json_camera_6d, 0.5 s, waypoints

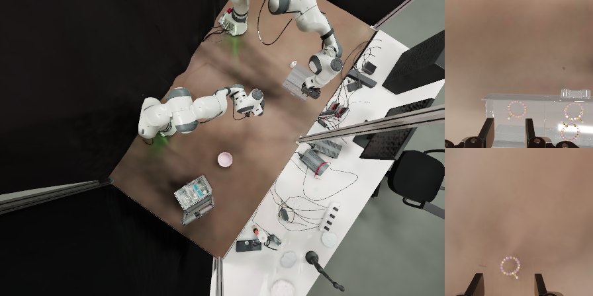R 204 -301 1242, 0 4 100, -20 98 -4, 51. L 640 -416 1169, 6 11 99, -81 -57 11, 33. Camera 1294, 0 -3 -100
{"right": {"position": [0.204, -0.301, 1.242], "rotation": [0.981, 0.195, -0.005, -0.195, 0.980, -0.038], "gripper": 0.051}, "left": {"position": [0.640, -0.416, 1.169], "rotation": [-0.579, 0.813, -0.055, -0.813, -0.572, 0.109], "gripper": 0.033}}

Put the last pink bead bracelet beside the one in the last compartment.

{"right": {"position": [0.184, -0.278, 1.229], "rotation": [0.981, 0.195, -0.005, -0.195, 0.980, -0.038], "gripper": 0.050}, "left": {"position": [0.605, -0.406, 1.174], "rotation": [-0.577, 0.815, -0.054, -0.815, -0.570, 0.108], "gripper": 0.054}}
